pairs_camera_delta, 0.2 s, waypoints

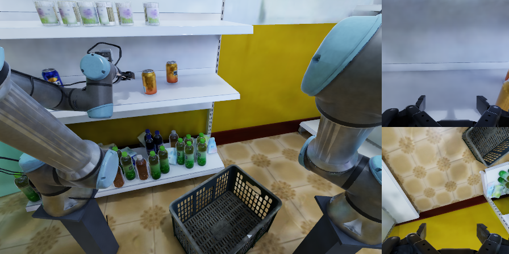R 623 -249 642, 4 45 89, -99 -6 8, 88. L -331 -225 817, -15 -15 98, 99 -9 14, 88. Camera 1086, 0 -82 -57

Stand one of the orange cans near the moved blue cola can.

L: position x=+95 y=+29 z=-36 rotation rx=-0.6 ry=+12.0 rz=+8.5
